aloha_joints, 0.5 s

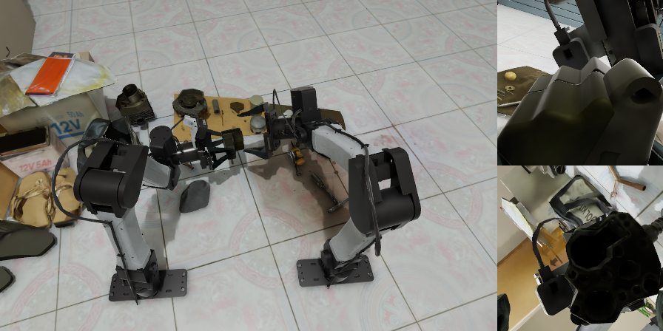R joints 11 90 57 -6 -59 92, 347 -33 199, 23 92 -33, -64 -11 -76, 98. L joints -12 108 38 69 67 -16, 341 19 158, 19 -98 -1, -94 -18 29, 72. Camera -165 -9 835, 53 -3 -84, -7 -100 -1
[-0.206, 1.885, 0.666, 1.199, 1.172, -0.279, 0.74, 0.197, 1.570, 0.990, -0.098, -1.026, 1.611, 1.00]

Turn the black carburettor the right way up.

[-0.216, 1.880, 0.668, 1.195, 1.183, -0.273, 0.31, 0.257, 1.619, 0.936, -0.020, -0.974, 1.689, 1.00]
